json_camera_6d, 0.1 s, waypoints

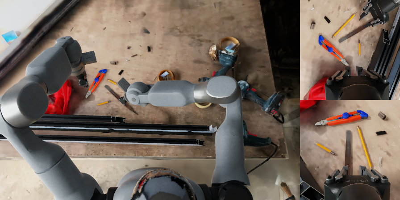R -140 -17 1295, -30 3 95, 67 -70 23, 29. L -297 -72 1151, 0 33 94, 29 90 -32, 17. Camera 1257, 1 -33 -94
{"right": {"position": [-0.140, -0.017, 1.295], "rotation": [-0.673, -0.714, -0.194, 0.675, -0.700, 0.233], "gripper": 0.029}, "left": {"position": [-0.297, -0.072, 1.151], "rotation": [0.956, -0.276, 0.100, 0.293, 0.902, -0.316], "gripper": 0.017}}

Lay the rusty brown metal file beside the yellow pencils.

{"right": {"position": [-0.015, -0.060, 1.271], "rotation": [-0.707, -0.682, -0.189, 0.664, -0.732, 0.156], "gripper": 0.030}, "left": {"position": [-0.297, -0.071, 1.150], "rotation": [0.954, -0.282, 0.104, 0.300, 0.901, -0.312], "gripper": 0.017}}
